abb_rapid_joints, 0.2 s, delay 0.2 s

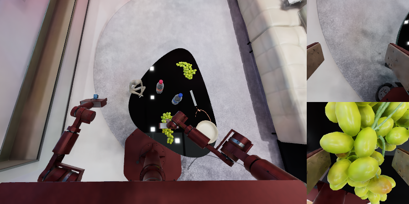R joints 135 -94 -144 -49 16 66 45, 290 -124 79, 0 -1 -100, 2 -100 1, 74. L joints 64 89 -75 -77 8 52 -19, 495 408 195, 48 1 -88, 0 -100 -1, 74. Base. Head 0 76. Camera 271 -1 995, 25 -1 -97, 0 -100 1
T_ROB_R: MoveAbsJ [134.9,-93.9,-143.9,-48.6,16.2,66.4,44.7], vmax, fine, tool0;
T_ROB_R: g_MoveTo 73.8;
T_ROB_L: MoveAbsJ [64.0,89.4,-75.1,-76.5,8.0,51.9,-18.8], vmax, fine, tool0;
T_ROB_L: g_MoveTo 74.0;
Set_base [0.0,0.0,0.0];
Set_head [0.0,75.8];

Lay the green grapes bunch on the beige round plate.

T_ROB_R: MoveAbsJ [135.4,-94.9,-144.4,-44.7,16.6,63.6,44.1], vmax, fine, tool0;
T_ROB_R: g_MoveTo 33.8;
